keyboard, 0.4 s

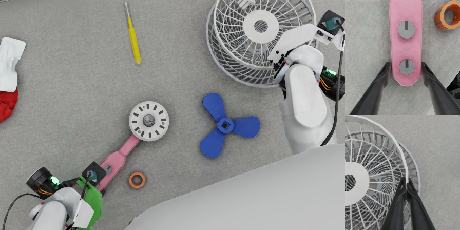R 242 693 269, 37 68 63, 85 1 -52, 3. L -148 791 27, 28 87 40, 75 6 -66, 40. Camera 797, 0 98 20, 100 0 0

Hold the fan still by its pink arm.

R> d4 f45 s2 e1 x3 L> a10 r26 s11 i2 q4 l1
